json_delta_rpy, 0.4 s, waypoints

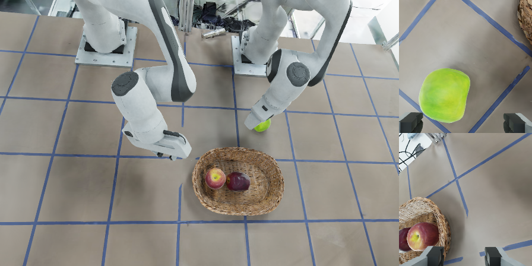R 599 -53 170, 33 33 -89, -32 -84 -43, 38. L 410 309 111, -3 1 -100, 64 -77 -3, 76. Camera 809 -25 847, -40 11 -91, 0 99 12

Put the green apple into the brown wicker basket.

{"right": {"position": {"x": 0.1, "y": 0.0, "z": 0.0}, "grip": 0.51}, "left": {"position": {"x": -36.2, "y": 15.0, "z": 2.4}, "rotation": {"roll": -0.5, "pitch": -1.5, "yaw": -9.0}, "grip": 1.00}}
